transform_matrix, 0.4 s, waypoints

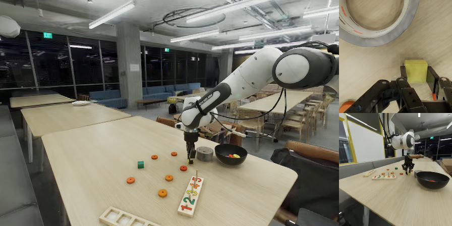R 675 -76 22, -1 1 -100, -77 64 2, 30. Camera 180 566 482, 69 -68 -24, -70 -71 -1
matrix: -0.642 -0.767 -0.011 0.675 -0.767 0.642 0.012 -0.076 -0.002 0.016 -1.000 0.022; gripper: 0.030

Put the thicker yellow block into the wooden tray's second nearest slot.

matrix: -0.642 -0.767 -0.024 0.669 -0.767 0.642 0.007 -0.077 0.010 0.023 -1.000 0.065; gripper: 0.000
